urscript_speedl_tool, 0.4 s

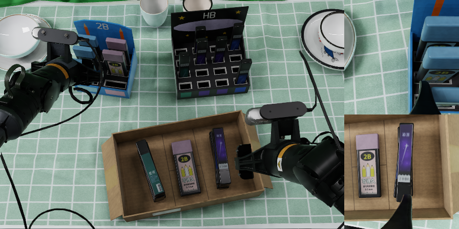R 160 678 208, -14 93 34, 98 10 15, 77. L -212 727 434, 11 74 67, 99 0 -16, 45. Camera 851, -1 92 39, 100 1 0

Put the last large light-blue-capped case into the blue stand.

speedl(in_tool([0.006, -0.012, 0.008, 0.00, -0.04, 0.01]), a=5) # right
rq_move(56) # right
speedl(in_tool([0.001, 0.000, -0.001, 0.00, 0.00, -0.01]), a=5) # left
rq_move(107) # left
